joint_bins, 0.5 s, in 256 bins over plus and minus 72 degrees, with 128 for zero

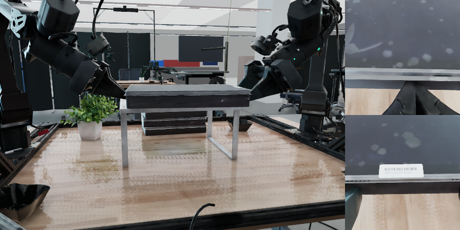R joints 46 96 72 -28 38 39, -226 -95 197, 8 78 -62, 99 -11 0, 80. L joints -50 74 48 -19 -36 -30, -199 167 199, -7 -83 -55, -100 8 0, 0. Camera -771 172 266, 96 -19 -19, -19 -98 0

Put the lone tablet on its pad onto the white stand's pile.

98 94 106 132 103 96 255 162 105 124 119 149 149 0
